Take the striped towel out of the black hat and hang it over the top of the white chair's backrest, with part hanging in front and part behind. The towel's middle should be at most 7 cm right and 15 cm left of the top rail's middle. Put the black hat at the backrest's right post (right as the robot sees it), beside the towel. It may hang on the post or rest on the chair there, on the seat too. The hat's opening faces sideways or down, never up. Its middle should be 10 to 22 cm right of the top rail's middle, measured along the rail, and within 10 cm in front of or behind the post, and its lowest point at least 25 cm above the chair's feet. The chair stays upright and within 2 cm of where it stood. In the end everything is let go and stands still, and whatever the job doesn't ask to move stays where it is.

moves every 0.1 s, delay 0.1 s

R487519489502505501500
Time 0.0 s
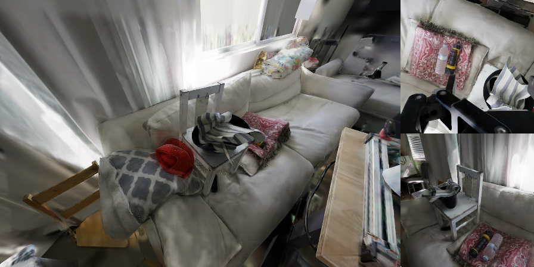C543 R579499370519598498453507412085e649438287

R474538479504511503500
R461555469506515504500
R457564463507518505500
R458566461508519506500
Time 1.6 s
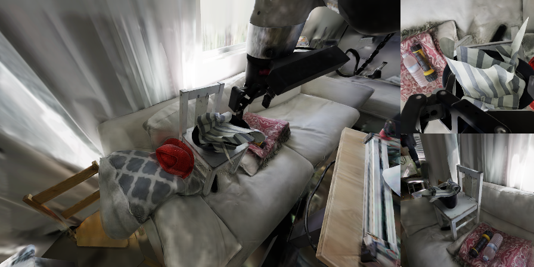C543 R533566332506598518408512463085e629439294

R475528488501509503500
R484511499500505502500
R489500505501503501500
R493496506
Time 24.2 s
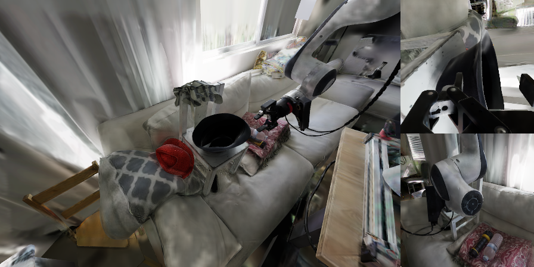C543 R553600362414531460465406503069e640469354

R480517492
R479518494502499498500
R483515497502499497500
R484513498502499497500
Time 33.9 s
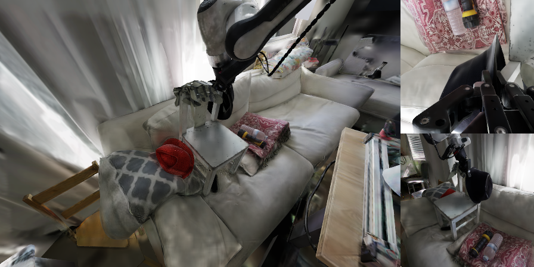C543 R529580405528591532420540455007e605464335

hold
hold
hold
R501500499499500500535
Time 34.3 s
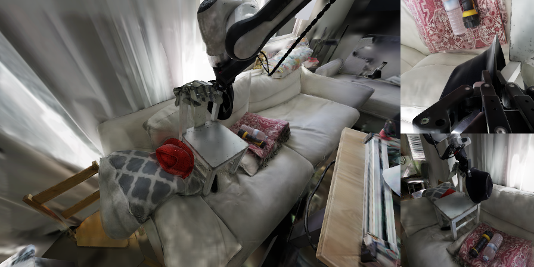C543 R529580406528591532420540455007e605464335

R501500499499500500535
R501500499499500500534
R501501499499501500524
R501501498499501500515
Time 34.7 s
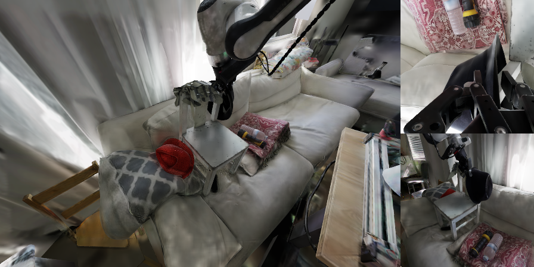C543 R529580406528591532420540455031e605464335

R501501499499500500506
hold
hold
hold
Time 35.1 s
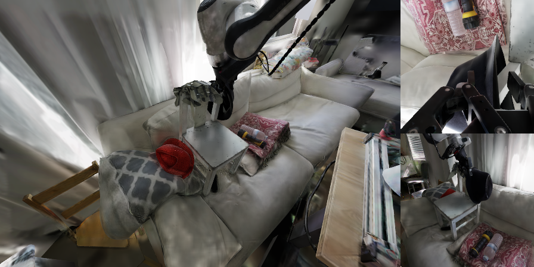C543 R530580405528591531420540455042e605464335

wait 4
R495485495
R490470490
R494456484500499503505
R500445480500497505505
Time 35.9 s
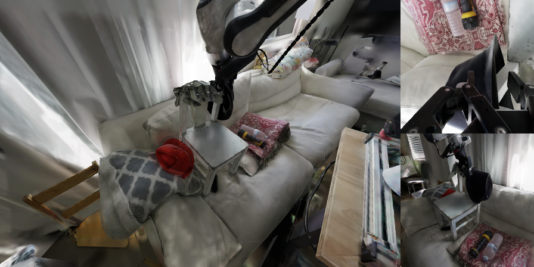C543 R528577405527591530420539454042e606463334

R519443479500492509518
R539445478499489512514
R555448478499487515525
R565451477499486517516
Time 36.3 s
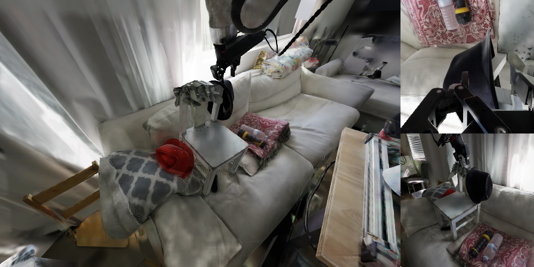C543 R529562401516594529420530448058e613453326

R568452474500486517525
R568453472500486517519
R551467475502490512511
R535480482504494506500
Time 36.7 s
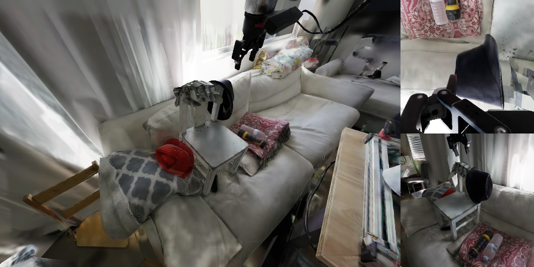C543 R544548397495597524424512436084e629441309

R520493488504497502500
R509501492503498501500
R504504496
R502504498
